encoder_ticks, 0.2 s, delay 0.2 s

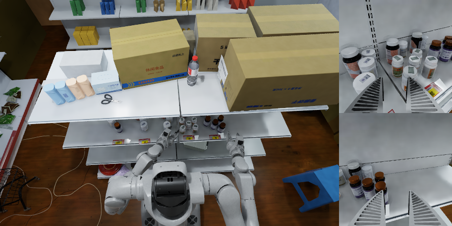R joints -107 -15 43 -154 51 -42 -14, 389 -455 161, 86 -22 -46, -25 -97 0, 54. L joints 62 20 30 -142 -20 60 16, 476 -52 102, 75 -44 -49, -51 -86 -1, 53. Camera -159 4 1304, 55 -2 -84, -5 -100 -1
835,1879,2538,293,2626,1572,1885,54,2751,2272,2393,431,1815,2732,2229,53

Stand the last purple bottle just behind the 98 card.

835,1879,2538,293,2626,1572,1885,55,2827,2293,2296,370,1792,2735,2226,58
